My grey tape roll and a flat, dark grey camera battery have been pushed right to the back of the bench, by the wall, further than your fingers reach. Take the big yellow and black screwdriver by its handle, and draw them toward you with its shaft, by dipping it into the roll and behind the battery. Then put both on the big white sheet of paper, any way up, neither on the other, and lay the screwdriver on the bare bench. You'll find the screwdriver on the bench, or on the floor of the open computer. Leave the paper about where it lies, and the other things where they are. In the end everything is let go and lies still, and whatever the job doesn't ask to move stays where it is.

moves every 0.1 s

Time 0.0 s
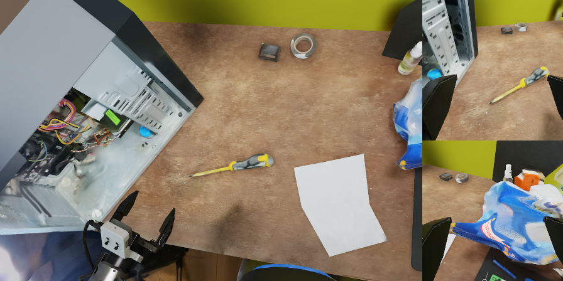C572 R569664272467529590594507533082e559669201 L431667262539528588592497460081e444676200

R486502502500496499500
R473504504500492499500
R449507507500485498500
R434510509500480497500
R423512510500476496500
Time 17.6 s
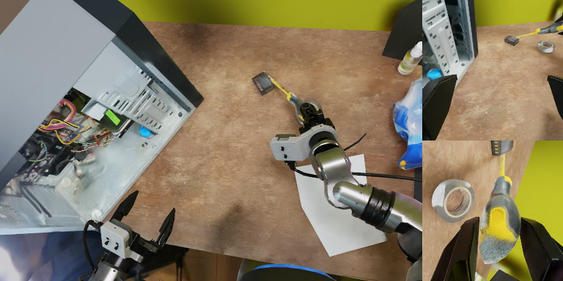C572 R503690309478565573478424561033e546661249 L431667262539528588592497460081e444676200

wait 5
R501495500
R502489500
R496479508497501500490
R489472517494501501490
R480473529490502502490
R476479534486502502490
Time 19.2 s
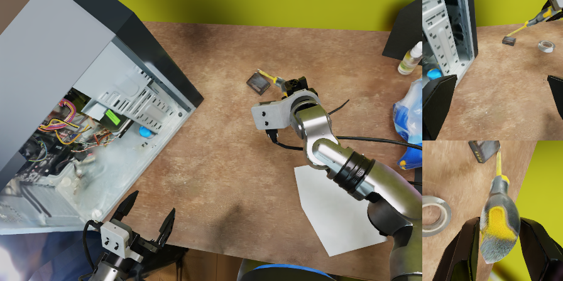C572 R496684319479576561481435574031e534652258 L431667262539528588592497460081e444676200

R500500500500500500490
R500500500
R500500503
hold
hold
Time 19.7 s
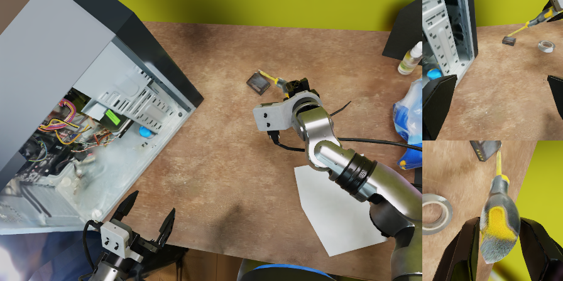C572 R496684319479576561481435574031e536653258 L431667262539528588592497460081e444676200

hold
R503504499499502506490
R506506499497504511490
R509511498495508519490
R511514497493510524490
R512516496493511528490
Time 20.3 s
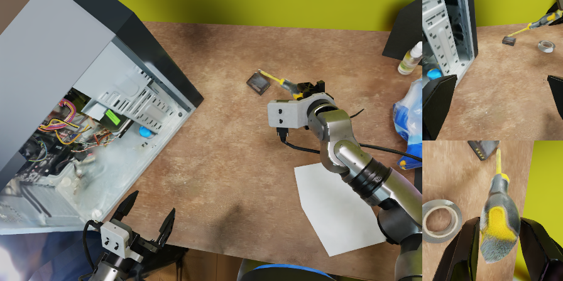C572 R501689319469573560504437578031e539657254 L431667262539528588592497460081e444676200

R509515496492510530490
R506516494492510530490
R504515495492510530490
R502514495494509527490
R500512495494509525490
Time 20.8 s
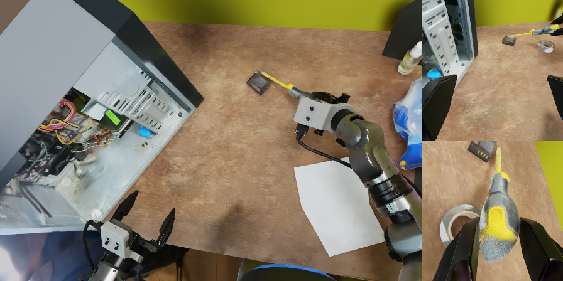C572 R505697316450563559540456580031e543665247 L431667262539528588592497460081e444676200

R498508496496506518490
R497504498498504513490
R497500500500501507490
R496498500500500504490
R496496501
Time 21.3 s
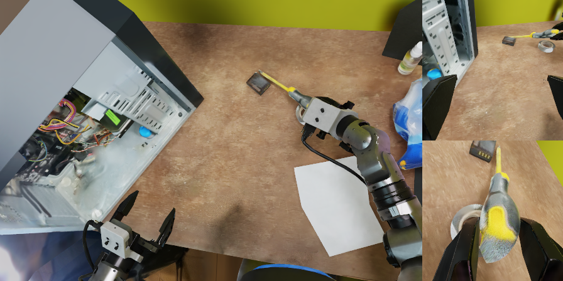C572 R506700315445559560550465580031e543667244 L431667262539528588592497460081e444676200

R496496501
R496496501
R496496501
R496496501
R497496501
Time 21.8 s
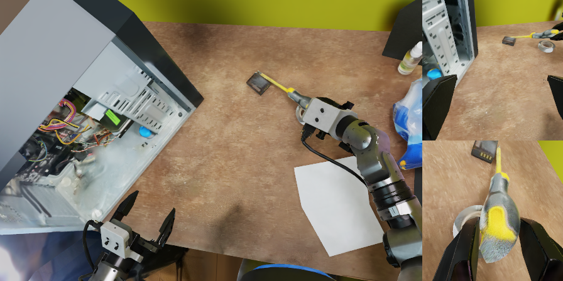C572 R505700315444559559550467580031e543667244 L431667262539528588592497460081e444676200

R498496501
R498496502
R499497502
hold
hold
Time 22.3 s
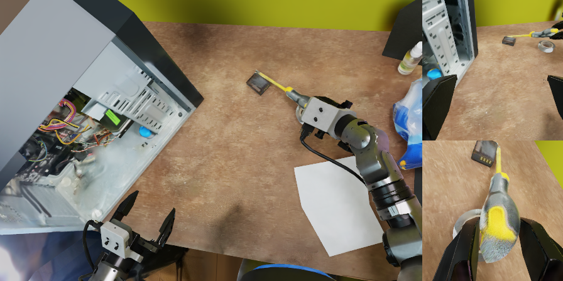C572 R504699315444558559549466580031e543667245 L431667262539528588592497460081e444676200

hold
R501502500
R501503499499502500490
R501503497498498501490
R501503495498493501490
R502503493499487500490
R502502492500484500490
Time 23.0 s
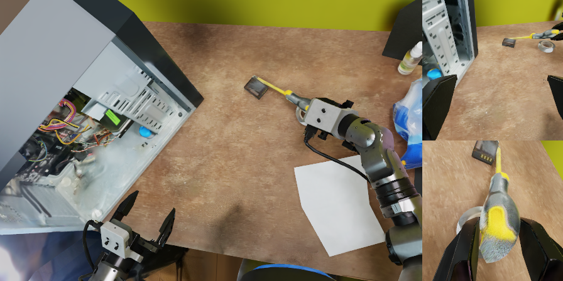C572 R505700314438558553542467585031e544666245 L431667262539528588592497460081e444676200

R500502488500483500490
R499502486499483500490
R501501486499484500490
R502501486499484500490
R502501484500485500490
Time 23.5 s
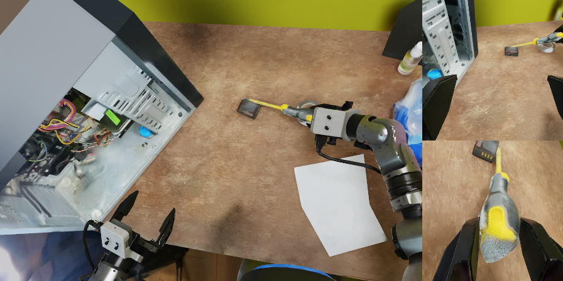C572 R504700308427558536520468593031e546663247 L431667262539528588592497460081e444676200

R503501483500486500490
R503501480500489500490
R503501477499491500490
R502500471499495500490
R501500468
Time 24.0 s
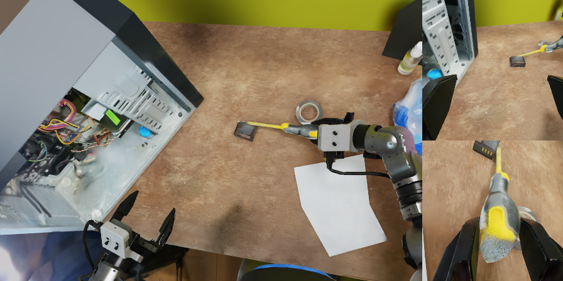C572 R505700299423558526507467594031e550665243 L431667262539528588592497460081e444676200

R500498470
R498497475
R500489488499500502490
R502482499498501503490
R495480495493502507490
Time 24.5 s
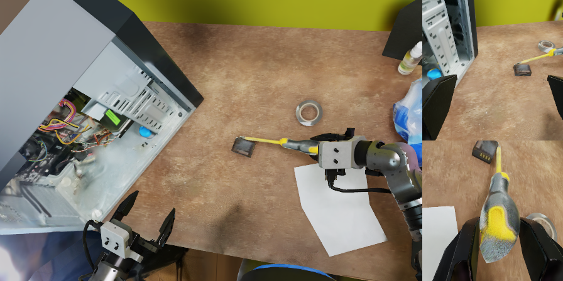C572 R504696291421557523506470595031e554668236 L431667262539528588592497460081e444676200

R486481487490502511490
R469493473487500513490
R458505463486497513490
R452513458487496511490
R451516457487496511490
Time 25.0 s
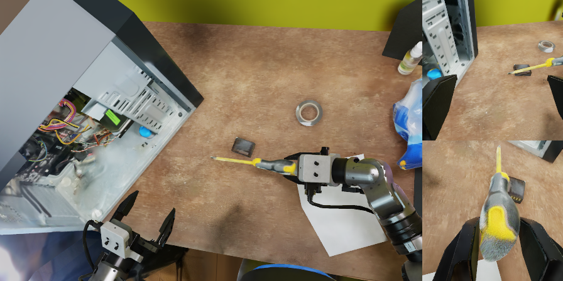C572 R488695278412545512508488599031e549672231 L431667262539528588592497460081e444676200

R453521458488496510490
R456526460489496509490
R473532473493497504490
R488535485496498501490
R498528493
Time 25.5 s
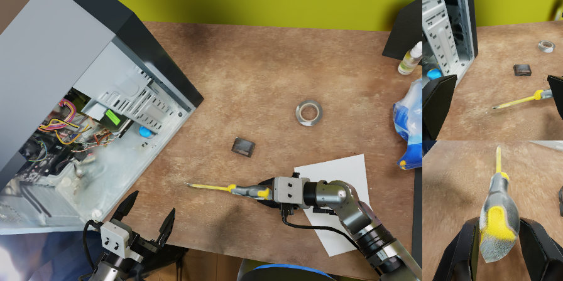C572 R475706267408538505505500600031e541676227 L431667262539528588592497460081e444676200

R498519494
R499510495
R498505495
R499503495
R498502496
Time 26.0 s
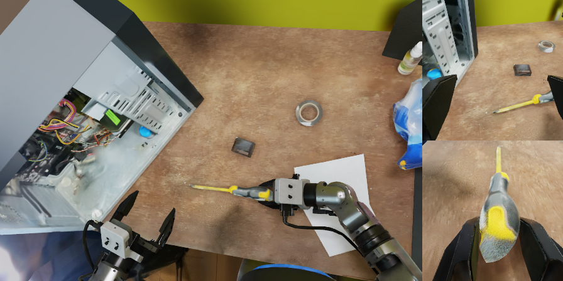C572 R475709267408538505505499600031e540676228 L431667262539528588592497460081e444676200

R498502496
R499502495
R499502496
R499501497
hold
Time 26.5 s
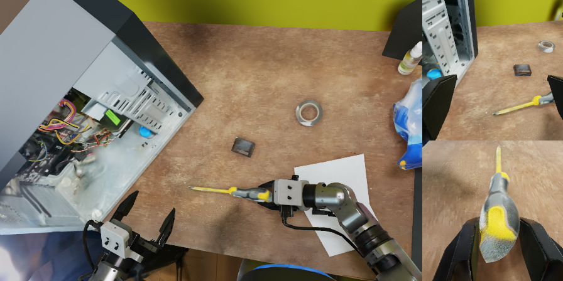C572 R475709266407538504504500600031e540676227 L431667262539528588592497460081e444676200

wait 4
R500500500500500500532
R500500500500500500532
R501500500500500500527
R501501500500500500508
hold
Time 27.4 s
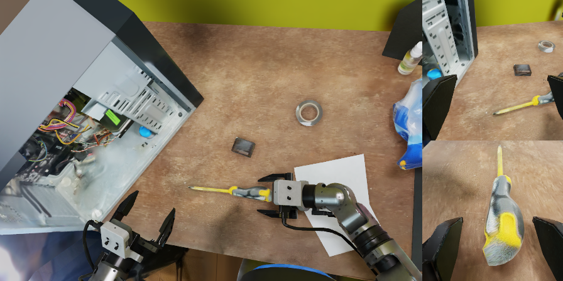C572 R475709266407537504504500600062e540676227 L431667262539528588592497460081e444676200

hold
hold
hold
R503487500
R505474500
R500466516499505494500
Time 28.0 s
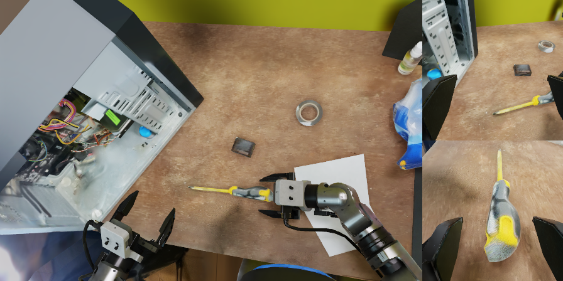C572 R476705266408539504504500600062e540676228 L431667262539528588592497460081e444676200

R494466533497511488500
R488481549495516481500
R487497555494519477500
R488509552494519477500
R494515548493519478500
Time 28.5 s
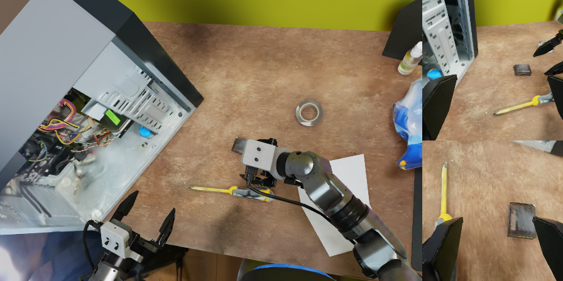C572 R468697287423561520525501597062e530670242 L431667262539528588592497460081e444676200

R498512535495514484500
R500509524496510488500
R503507513498506494500
R501501506500503497500
R502499504
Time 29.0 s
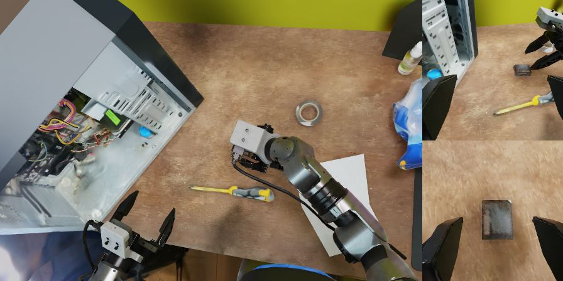C572 R468701294434571524536502593062e523664248 L431667262539528588592497460081e444676200

R500497503
R499497503
R499497502
R499497502
R500497502
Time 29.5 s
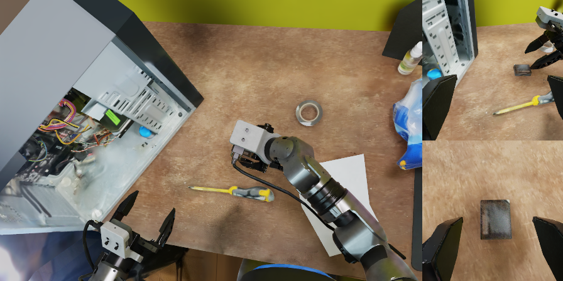C572 R468701294435572525537501593062e523664248 L431667262539528588592497460081e444676200

R499497502
hold
hold
hold
hold
R498505500500499500500
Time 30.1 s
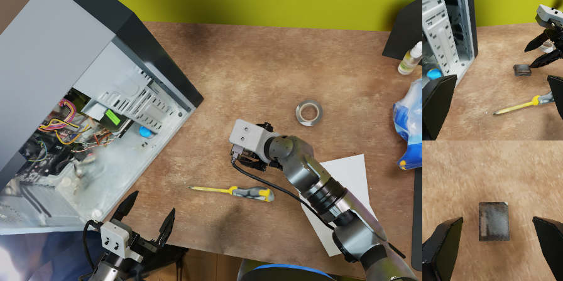C572 R468700295435572525536500593062e522663248 L431667262539528588592497460081e444676200

R496509500500497500500
R493516501500496500500
R492521502500495500500
R491522501499495501500
R493522501499495501500
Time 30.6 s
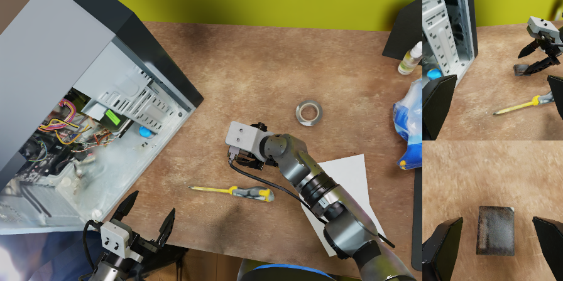C572 R464707296434572521530499596062e518660250 L431667262539528588592497460081e444676200

R495517500499497501500
R499514498
R502510498
R502505500
hold
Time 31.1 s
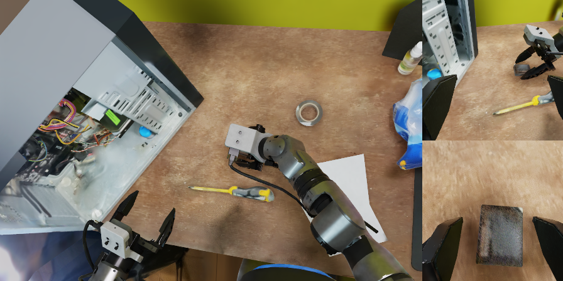C572 R463711295433571520528499596062e513654252 L431667262539528588592497460081e444676200

hold
hold
hold
hold
R501500500500500500460
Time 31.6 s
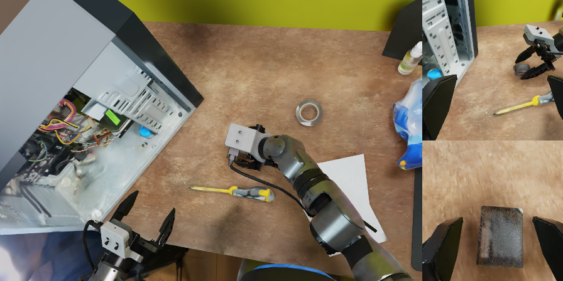C572 R463711295433571520528500596055e513654252 L431667262539528588592497460081e444676200

R501500500500500500460
R500500500500500500460
R500500500500500500465
R501501500500500500465
R501501500500500500465
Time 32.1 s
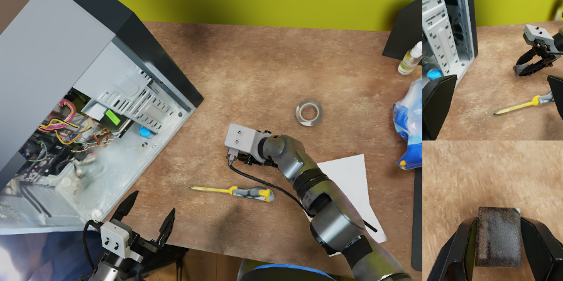C572 R463711295433571520528500596036e514655252 L431667262539528588592497460081e444676200

R500488498
R500474497
R512461486501501500490
R522454476502502500490
R541467465502505500490
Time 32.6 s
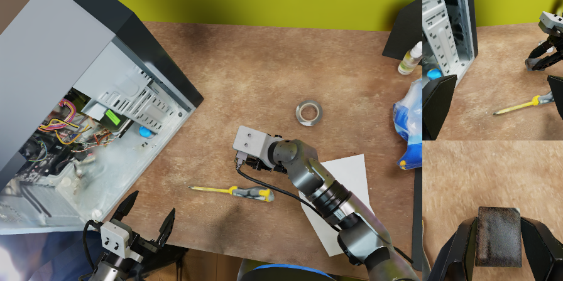C572 R471702290433572521532502595036e527666245 L431667262539528588592497460081e444676200

R548478460502506500490
R552487458503507500490
R553490459503507501490
R553491459503506501490
R553493460503506502490
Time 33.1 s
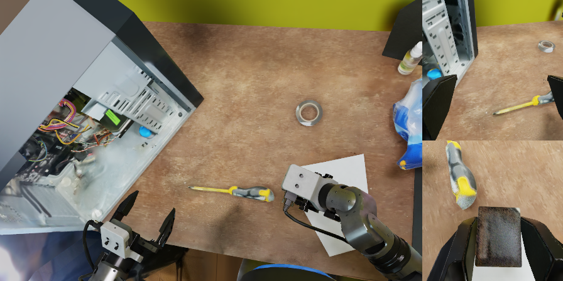C572 R495699269437573527541502591036e546674225 L431667262539528588592497460081e444676200

R555495461503506501490
R554495462504505502490
R546504468504504501490
R538512477505503501490
R522520491505502501490
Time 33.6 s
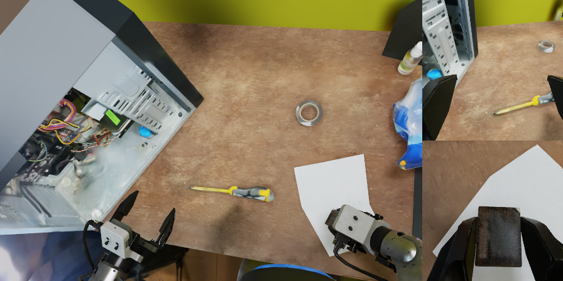C572 R515703253438571532546501589036e558668198 L431667262539528588592497460081e444676200

R513526498503502500490
R505521501
R503518498
R503510497
R503506497
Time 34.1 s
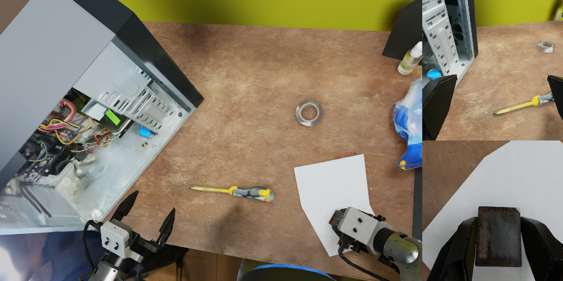C572 R517709254437570534547500588036e557667196 L431667262539528588592497460081e444676200

R503503497
R503503497
R503503497
R503503497
R502502499
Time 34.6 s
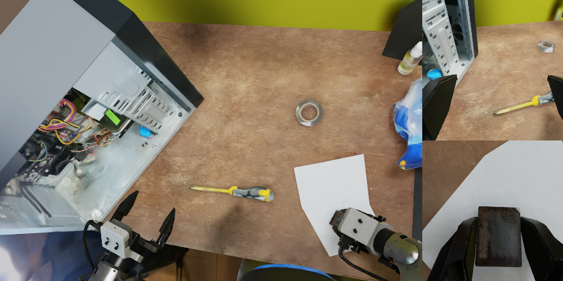C572 R517710254437570534547499588036e557667196 L431667262539528588592497460081e444676200

R502501499
R502501499
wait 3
R500501499500500500540
R500501500500500500540
R500500500500499500540
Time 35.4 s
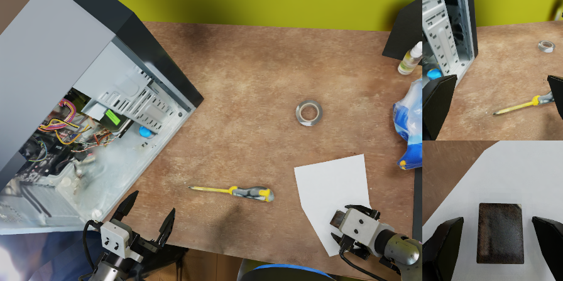C572 R518710253438571534548500588068e557667195 L431667262539528588592497460081e444676200

R499499501501499500521
R499499501501499500507
R499499501
hold
hold
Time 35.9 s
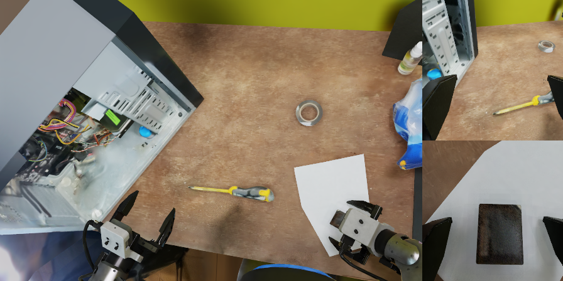C572 R518710253438571534548500588081e557667196 L431667262539528588592497460081e444676200

R501487499
R503474498
R501465517499505499500
R496465535498510499500
R491478554497514499500
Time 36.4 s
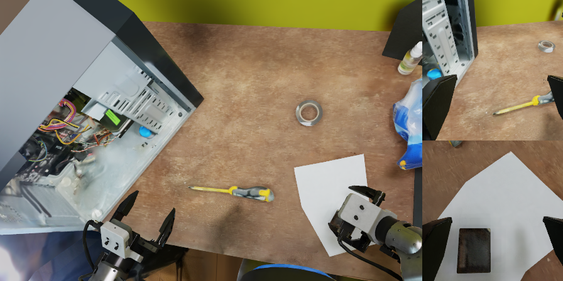C572 R517698263441570539552496585081e557669205 L431667262539528588592497460081e444676200

R489496558493516498500
R488508562492518497500
R490512564492519496500
R490512565492518496500
R491511567493518495500
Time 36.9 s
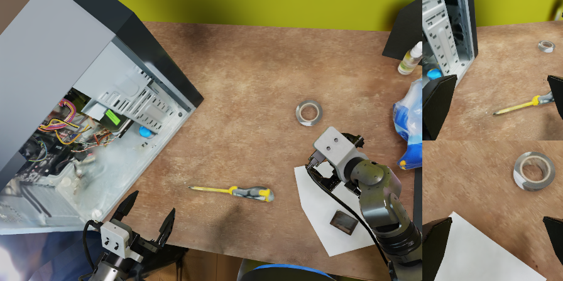C572 R508698292452574547570500571081e544673234 L431667262539528588592497460081e444676200

R493509562494517495500
R494509556495516496500
R497507540497511497500
R498505528498507498500
R500501514500504499500
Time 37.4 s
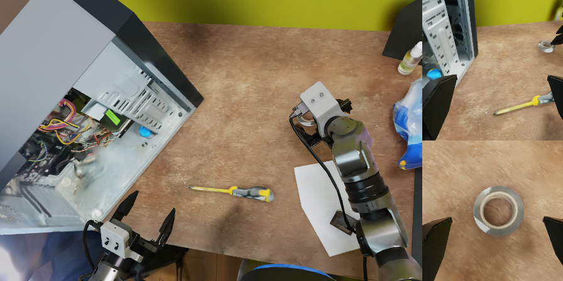C572 R506701311465580549582501557081e531665248 L431667262539528588592497460081e444676200

R497497508
R497495504
R496495503
R496494503
R496494503
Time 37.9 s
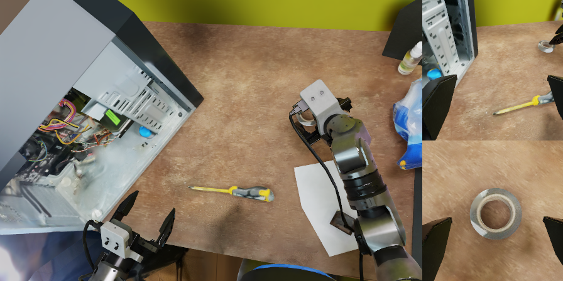C572 R506701312465579550583501556081e531664249 L431667262539528588592497460081e444676200

R497495503
R497496502
R499498501
hold
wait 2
R500506502
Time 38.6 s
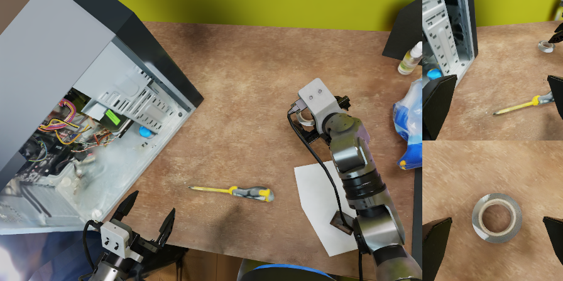C572 R505701312465579551582500557081e530664249 L431667262539528588592497460081e444676200

R500514504
R499523506
R497528506
R497523504
R497516502
